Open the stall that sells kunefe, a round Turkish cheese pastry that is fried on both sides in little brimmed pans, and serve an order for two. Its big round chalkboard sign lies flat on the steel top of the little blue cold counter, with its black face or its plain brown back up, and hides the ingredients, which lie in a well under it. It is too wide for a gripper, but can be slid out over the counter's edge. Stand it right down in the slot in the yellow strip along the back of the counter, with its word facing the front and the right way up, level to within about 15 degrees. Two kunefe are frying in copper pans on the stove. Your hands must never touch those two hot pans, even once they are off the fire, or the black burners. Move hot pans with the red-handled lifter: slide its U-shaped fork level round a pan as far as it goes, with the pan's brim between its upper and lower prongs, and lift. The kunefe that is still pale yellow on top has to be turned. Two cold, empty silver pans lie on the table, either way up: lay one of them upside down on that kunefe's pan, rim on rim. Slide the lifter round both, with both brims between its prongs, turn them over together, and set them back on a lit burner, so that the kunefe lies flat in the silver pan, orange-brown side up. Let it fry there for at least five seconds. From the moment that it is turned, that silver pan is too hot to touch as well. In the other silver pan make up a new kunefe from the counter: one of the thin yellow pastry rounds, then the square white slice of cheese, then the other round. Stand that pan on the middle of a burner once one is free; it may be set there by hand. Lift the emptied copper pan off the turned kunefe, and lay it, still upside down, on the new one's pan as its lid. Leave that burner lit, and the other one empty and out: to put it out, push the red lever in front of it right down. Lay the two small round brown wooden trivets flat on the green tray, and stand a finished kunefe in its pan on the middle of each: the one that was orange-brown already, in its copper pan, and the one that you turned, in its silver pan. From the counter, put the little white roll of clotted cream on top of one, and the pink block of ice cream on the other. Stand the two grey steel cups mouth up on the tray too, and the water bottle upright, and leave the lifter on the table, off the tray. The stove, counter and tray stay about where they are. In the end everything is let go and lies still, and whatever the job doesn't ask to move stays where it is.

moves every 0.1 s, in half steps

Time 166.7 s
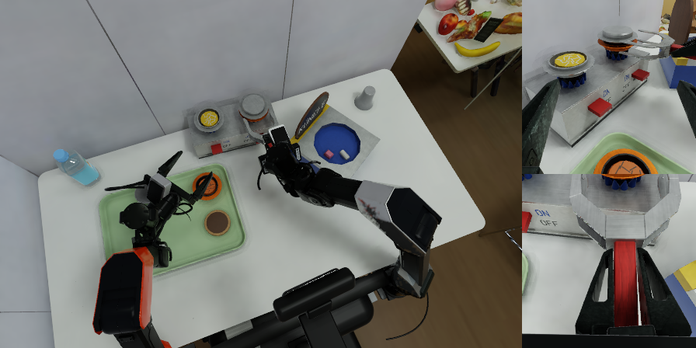C568 R507696346469552579593500536016 L459685327557494582582501443093

R497502508
R497502509
R497502509
R497500509
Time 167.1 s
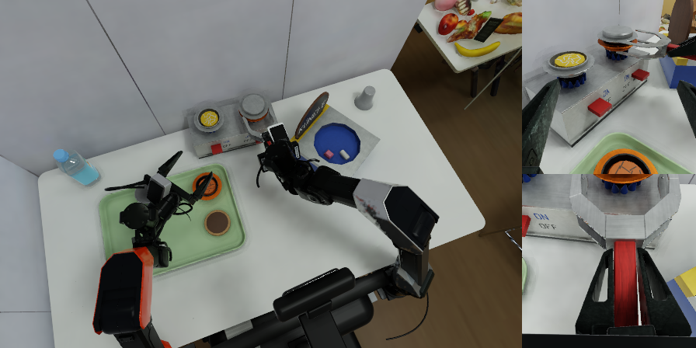C568 R507697347469552579593500536016 L459685327557494582582501443093

R496500511
R496500511
R495502509
R497502509
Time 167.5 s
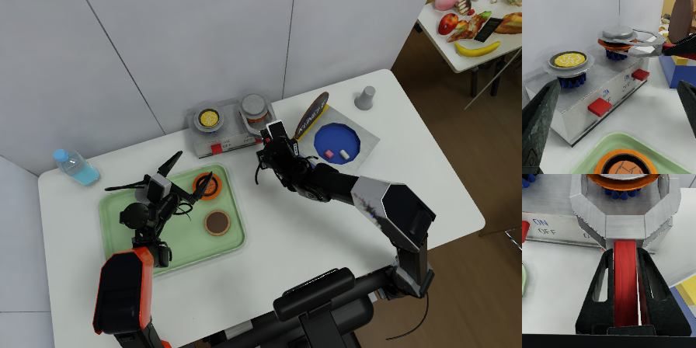C568 R506697349469552579593500536016 L459685327557494582582501443093

R497500509
R497500509
R497500508
R498502506
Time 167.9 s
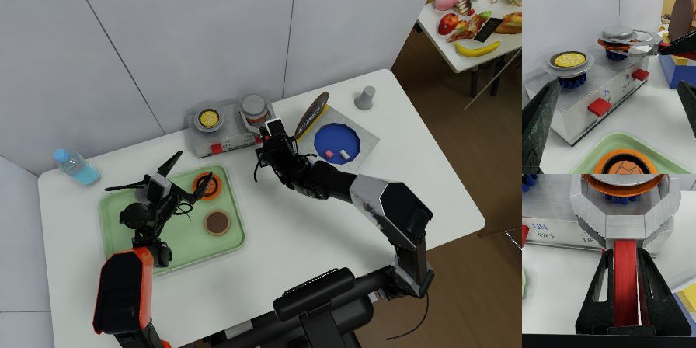C568 R505697351469552579593500536016 L459685327557494582582501443093

R499500502
hold
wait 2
R497500501
R496502505
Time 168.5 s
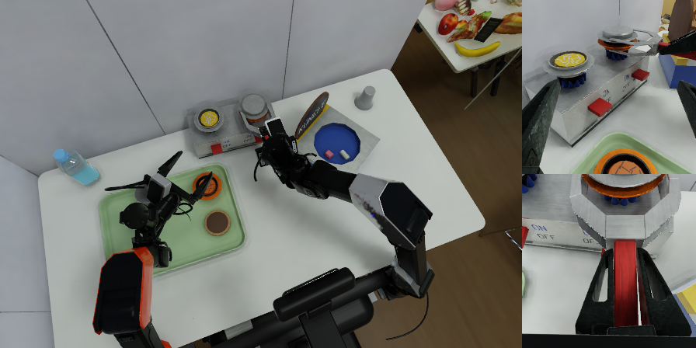C568 R505697351469552579593500536016 L459685327557494582582501443093

R494502511
R494504515
R496502518
R495502519
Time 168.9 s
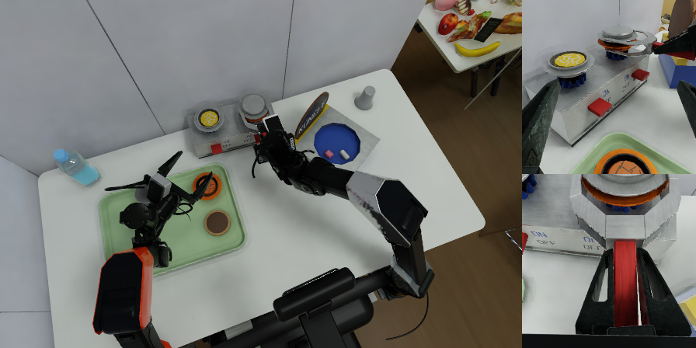C568 R504697353469552579593500537016 L459685327557494582582501443093

R495502519
R495502519
R494502517
R494500517
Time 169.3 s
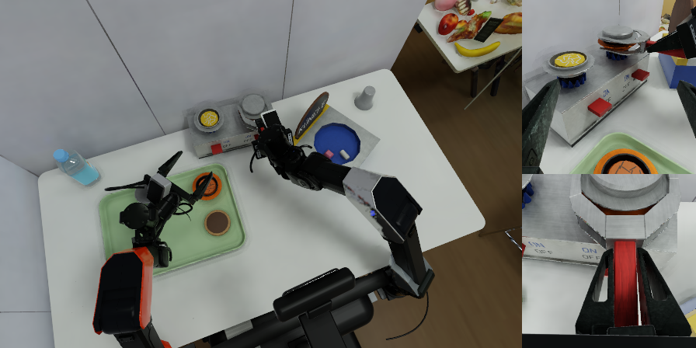C568 R503697357469552579593500536016 L459685327557494582582501443093

R493500519
R493500519
R494500517
R497498514
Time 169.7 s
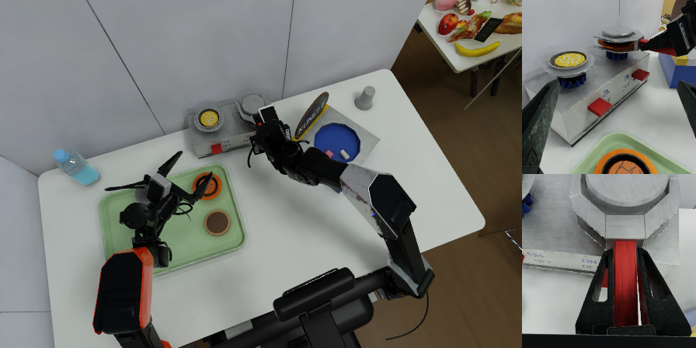C568 R501697360469552579593500537016 L459685327557494582582501443093

R499498508
R500498504
hold
hold
hold
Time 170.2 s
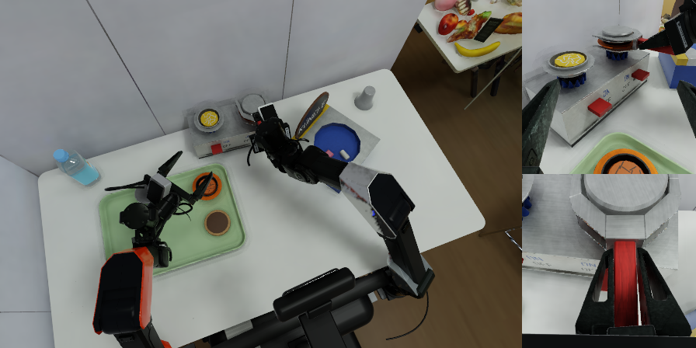C568 R501697360469552579593500536016 L459685327557494582582501443093

R500496500 L508492501495498490460
R500494500 L515486501492498482460
R500480500 L529476502485498467462
R500470500 L537468503477496453481
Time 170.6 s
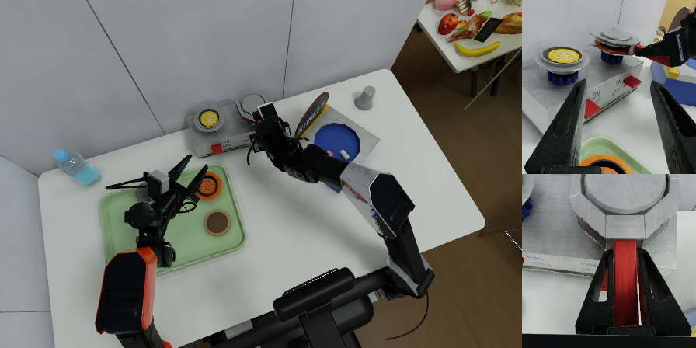C568 R502695360469554579593500537016 L461683328553493584582479447046

R491454497497502525490 L544458503476496449492
R481442493495504549490 L544456503476496449500
R478432490495506564490 L542456503476496449500
R481428489494506568490 L542456501476496449500
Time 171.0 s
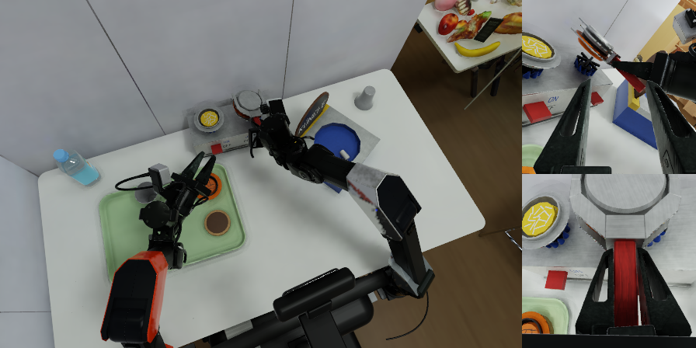C568 R497688359455547576589531533016 L469677329546491588568440458042

R481434487494504568490 L542456501476496449500
R481438487494506568490 L544454501477498447500
R481440487492506567490 L544454501475498446500
R480440484492504567490 L544456503475496448500
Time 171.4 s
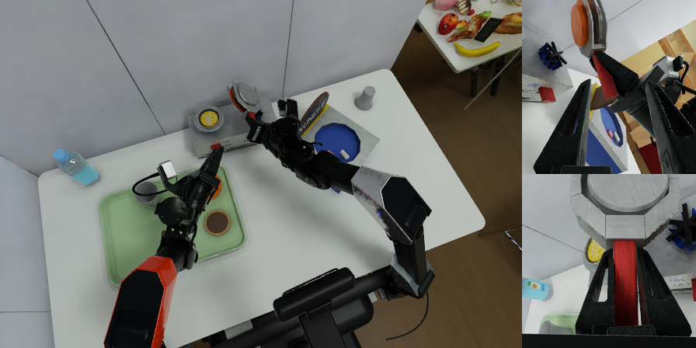C568 R493680357442529576567571524016 L476671330539492592539411475042

R481438482494504568490 L540456500478496451500
R479438482494504568490 L539458499481496454500
R477438481494504568490 L528468500486498469500
R477440481493504570490 L520476499492500482500
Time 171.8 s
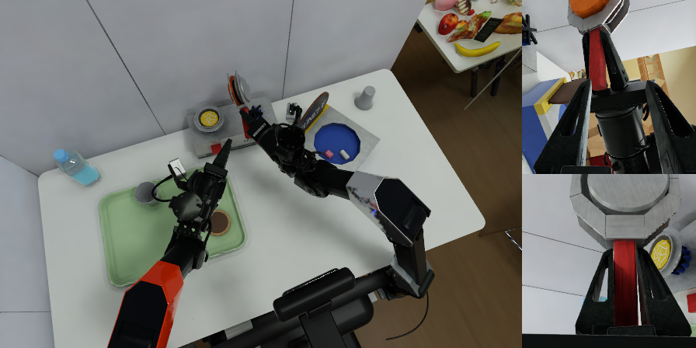C568 R489670354437505578527595516016 L482666330535494593514402489042

R477450483493504564490 L509484499497500490500
R480458484492504557490 L503490499
R485468488495502541490 L503494499
R491472490500500530490 L501494498
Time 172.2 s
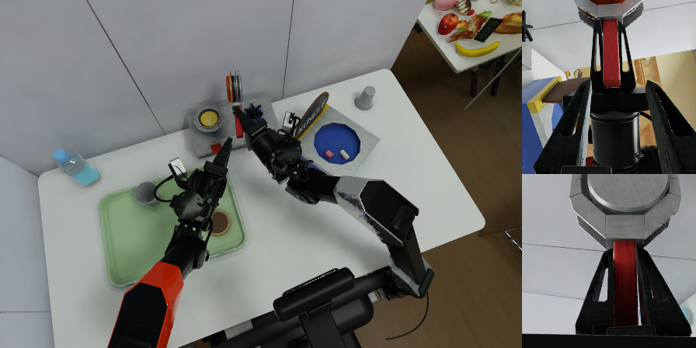C568 R485665352440489579495599509016 L483665331535494593511401490042

R498476495502500518490 L501494498
R500480496504500508490 L501494498
R501482496 L501494498
R501482496 L503496499
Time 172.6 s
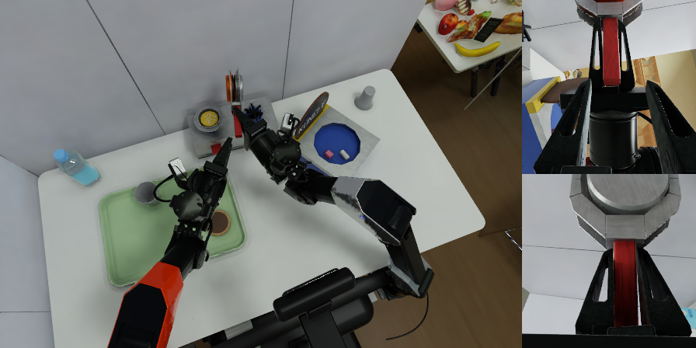C568 R485664352441488580492599509016 L483664330535494593511401489042

R501482496
R501482496
R501484496
R501488496
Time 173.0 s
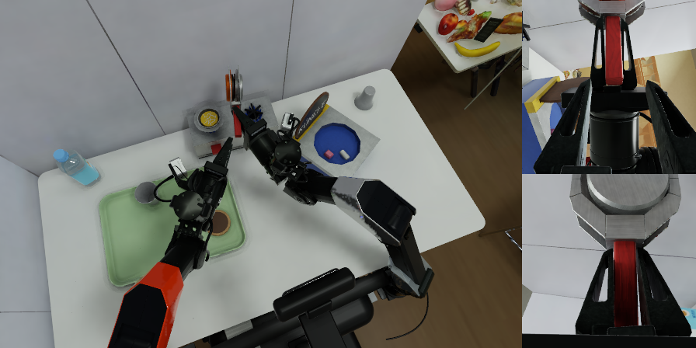C568 R485663352441486579490599510016 L483664330535494593511401489042

R503490499
R503492499
R503494499
hold
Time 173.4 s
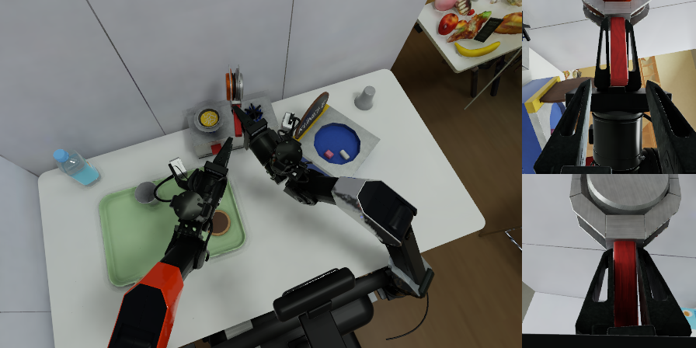C568 R485662352441485579489599511016 L483664330535494593511401489042

hold
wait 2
L503498510
L508496520
L515494540
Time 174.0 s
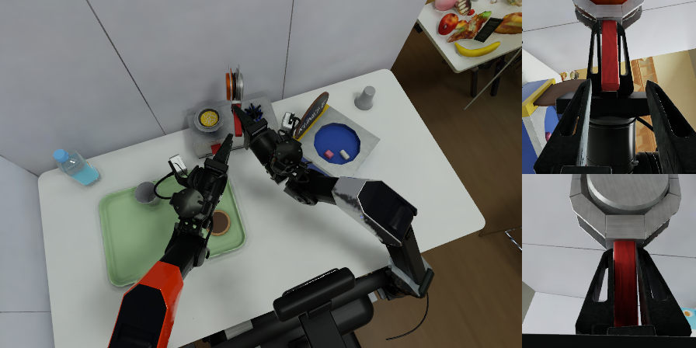C568 R485662352441485579489599511016 L484661332535492593511401488042

L522502555499498502500
L520508550
L515512535
L506510519
